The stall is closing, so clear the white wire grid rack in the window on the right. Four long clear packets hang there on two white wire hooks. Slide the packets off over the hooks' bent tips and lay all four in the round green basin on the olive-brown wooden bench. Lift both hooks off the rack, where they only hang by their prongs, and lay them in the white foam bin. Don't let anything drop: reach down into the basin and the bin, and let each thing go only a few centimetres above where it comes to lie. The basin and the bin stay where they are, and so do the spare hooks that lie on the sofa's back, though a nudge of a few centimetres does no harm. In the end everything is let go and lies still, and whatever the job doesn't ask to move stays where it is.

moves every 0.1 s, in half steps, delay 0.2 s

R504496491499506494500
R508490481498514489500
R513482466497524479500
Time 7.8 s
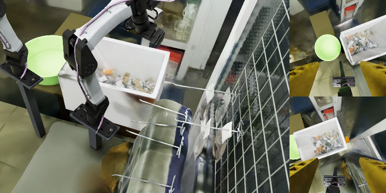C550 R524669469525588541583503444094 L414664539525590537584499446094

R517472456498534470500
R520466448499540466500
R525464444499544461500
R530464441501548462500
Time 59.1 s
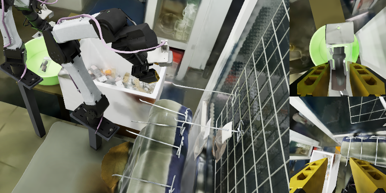C550 R536658408569570520493534406051 L394735558517589542590503457035

R525442447463502468500 L441526535501470513500
R525446452466502472500 L446522531501472513500
R522450452467504473500 L451520527502474511500
R520452451468506476500 L448526523499474512500
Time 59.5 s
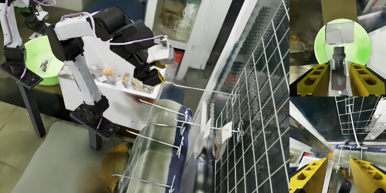C550 R539651399577563507493520402051 L386742564507591542595507469035

R518456459473504480500 L454522515499478509500
R520466466478502483500 L461518512499480509500
R522472467483502486500 L465512513500482507500
R524476471484502487500 L466512511500482507500
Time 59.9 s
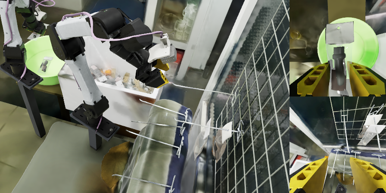C550 R541647393581558500492512401051 L381746568501591541597510477035

R523478472486502488500 L468514508499484509500
R520478473486502488500 L468514505499484509500
R519480474486502488500 L470514506497484508500
R520482473488502489500 L468512505498484506500
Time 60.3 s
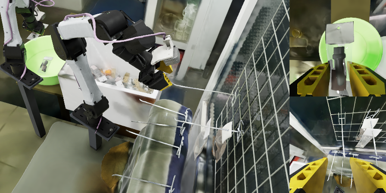C550 R543647391582557499491510401051 L379747569498591541598511481035

R515484477488502489500 L472508503498486506500
R513484480488502492500 L477508499498488506500
R510484485488500492500 L481506497498490506500
R507484486490500493500 L483506496498490506500
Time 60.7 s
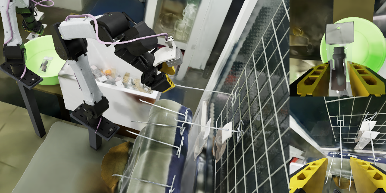C550 R545646389583556498491509401051 L377749571496591541598512484035

R506484487491500492500 L483504496499490504500
R505482489489502491500 L483504496499492504500
R506482492491500492500 L486504496499494504500
R503486495494500494500 L489504495499494504500
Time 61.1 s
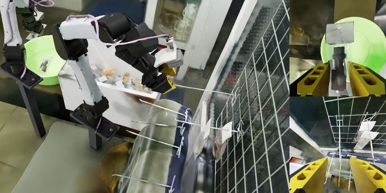C550 R546646388583556497491508401051 L377749571495591541598512485035

R501494498 L493504496
L498504496
L501504496
L502504494
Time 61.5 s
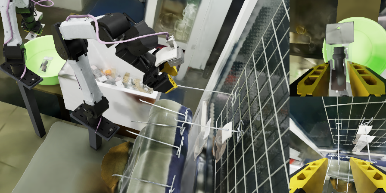C550 R547645387585553495491505401051 L375749572492591541598514488035

L502504494
L503504495
L503502495
hold
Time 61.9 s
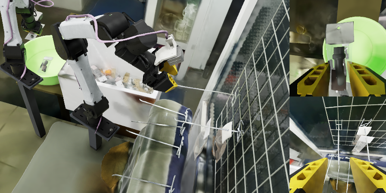C550 R547644387585552495491504400051 L375749571491591541598515489035

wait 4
R516504498501500503492 L497522501498502499490
R531506497500502507492 L492546502
R547508495501502510492 L486572503
R556504492502504508495 L481582504
